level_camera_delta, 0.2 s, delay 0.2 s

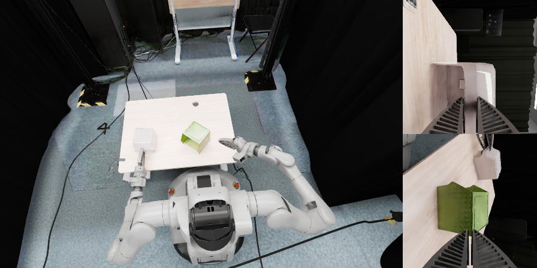R 91 1125 602, -73 46 51, -38 -89 26, 4. L -414 1234 591, -1 -3 100, -1 -100 -3, 20. Camera 1300, -2 86 50, 100 2 0

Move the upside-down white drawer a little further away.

R500500500500500500501 L502500499500500501515
